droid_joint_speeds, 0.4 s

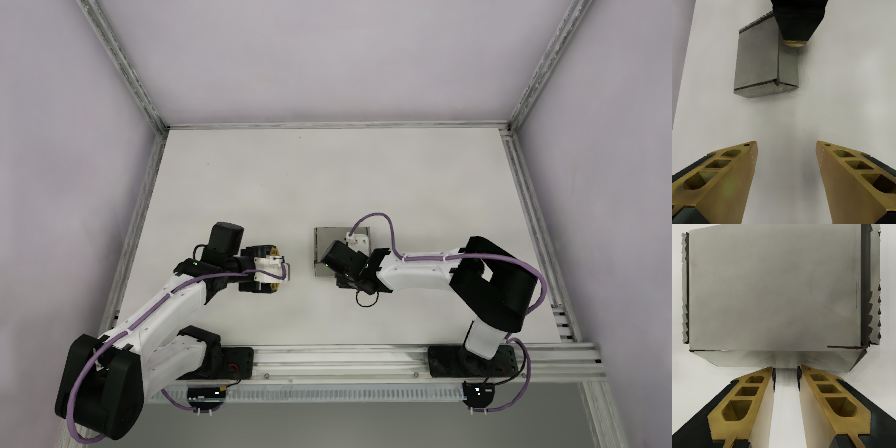R joints 59 99 50 -20 16 57, 219 -25 29, 42 15 -90, 2 -99 -16, 21. L joints -19 58 25 -23 25 70, 210 159 88, 34 -56 -75, -91 -1 -41, 58. Camera -157 11 955, 49 0 -87, -1 -100 0

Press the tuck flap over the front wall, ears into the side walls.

[-0.03, 0.07, -0.05, 0.16, 0.07, -0.06, 0.79, 0.00, 0.00, 0.00, 0.00, 0.00, 0.00, 0.36]
